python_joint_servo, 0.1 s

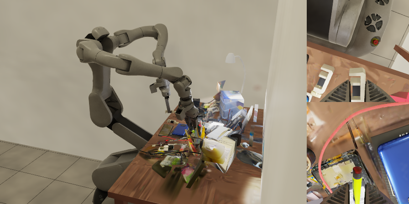R joints 2 -28 -103 -68 -123 44 -37, 631 -53 48, 15 35 -92, -92 40 0, 24. L joints -25 48 132 -134 15 17 -64, 414 148 66, 20 7 -98, -33 94 0, 22. Camera 960 -1667 815, -32 88 -34, 94 34 0
right.servo_j([0.038, -0.487, -1.806, -1.182, -2.139, 0.774, -0.653])
right.gripper.move(0.024)
left.servo_j([-0.439, 0.841, 2.303, -2.335, 0.256, 0.293, -1.109])
left.gripper.move(0.022)

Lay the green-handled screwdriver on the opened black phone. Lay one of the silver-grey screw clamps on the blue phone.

right.servo_j([0.033, -0.485, -1.809, -1.178, -2.146, 0.764, -0.658])
right.gripper.move(0.027)
left.gripper.move(0.013)
